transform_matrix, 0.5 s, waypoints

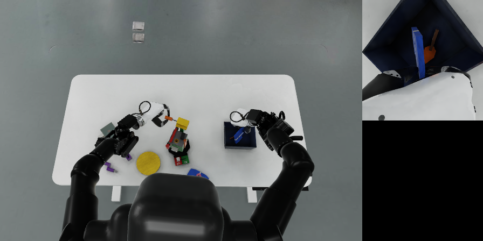R 461 -314 56, -20 -16 -97, 70 67 -26, 6, tips -20 120 199, -21 156 219, -32 110 174, -53 115 167, -72 125 156. L 514 29 98, -12 -73 -68, 93 -32 18, 13, tips 30 117 189, 33 168 199, 39 126 149, 60 131 142, 82 135 135. Camera 15 -40 1221, 40 1 -92, -2 -100 -2
right matrix: -0.685 0.699 -0.203 0.461 0.728 0.666 -0.164 -0.314 0.020 -0.260 -0.965 0.056; gripper: 0.006; thumb: -0.020 0.120 0.199; index: -0.021 0.156 0.219; middle: -0.032 0.110 0.174; ring: -0.053 0.115 0.167; little: -0.072 0.125 0.156
left matrix: 0.348 0.930 -0.120 0.514 0.606 -0.321 -0.727 0.029 -0.715 0.180 -0.676 0.098; gripper: 0.013; thumb: 0.030 0.117 0.189; index: 0.033 0.168 0.199; middle: 0.039 0.126 0.149; ring: 0.060 0.131 0.142; little: 0.082 0.135 0.135

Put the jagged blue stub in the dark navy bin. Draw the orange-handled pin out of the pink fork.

right matrix: -0.691 0.699 -0.185 0.463 0.723 0.673 -0.159 -0.313 0.014 -0.243 -0.970 0.057; gripper: 0.000
left matrix: 0.346 0.930 -0.124 0.513 0.612 -0.324 -0.722 0.029 -0.711 0.174 -0.681 0.098; gripper: 0.000
